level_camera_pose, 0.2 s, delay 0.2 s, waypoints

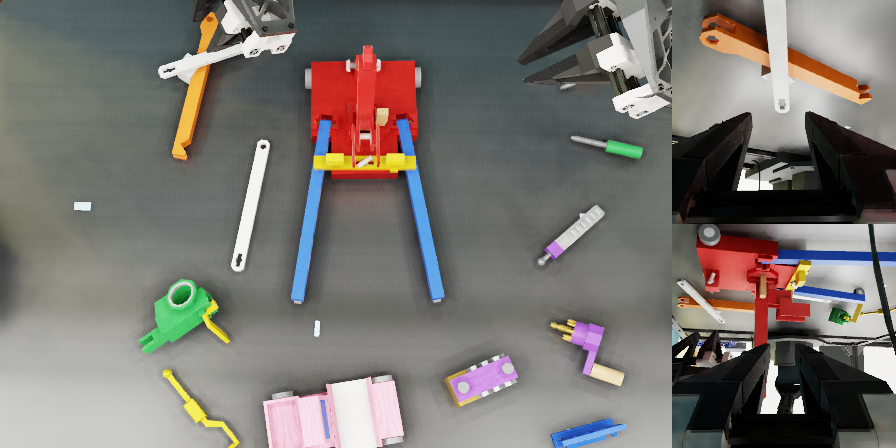R 173 632 325, -72 67 -15, 21 0 -98, 16. L -137 701 407, -47 86 -18, 43 5 -90, 34. Camera 780, -1 96 27, 100 1 0
R543658331428567485521500402016 L466675352453586482543505410034

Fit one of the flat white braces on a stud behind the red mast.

L465677351453587482543505410035
